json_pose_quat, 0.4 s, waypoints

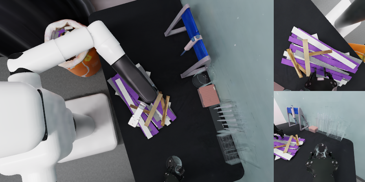R 488 -333 139, 78 57 -26, 59 -81 0, 39. L 431 51 76, 3 5 -100, -75 66 1, 32. Camera 347 -67 1154, 4 16 -99, 97 -24 0
{"right": {"position": [0.488, -0.333, 0.139], "rotation": [0.189, -0.755, -0.244, -0.579], "gripper": 0.039}, "left": {"position": [0.431, 0.051, 0.076], "rotation": [0.023, -0.411, 0.911, 0.016], "gripper": 0.032}}

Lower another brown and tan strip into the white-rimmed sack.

{"right": {"gripper": 0.000}, "left": {"position": [0.467, -0.006, 0.057], "rotation": [0.021, -0.417, 0.908, 0.019]}}
